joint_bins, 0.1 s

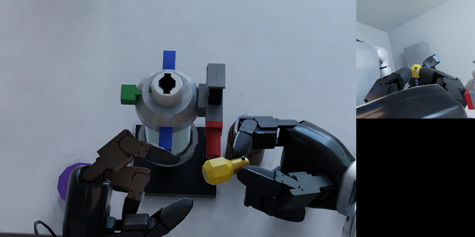R joints -29 -2 -22 1 -16 56 72, 284 -55 222, -31 85 42, 88 42 -23, 12, tips -13 67 124, -13 87 122, -50 35 57. L joints -3 11 -25 0 3 -26 20, 269 4 223, 18 -96 21, 77 27 57, 36, tips 7 58 126, 9 100 133, 44 38 56. Camera 4 -1 863, 46 1 -89, 2 -100 0

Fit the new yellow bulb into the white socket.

128 128 128 128 128 128 128 0 128 128 128 128 128 128 128 128 128 128 128 128 128 128 128 128 110 128 128 128 128 128 128 128 128 128
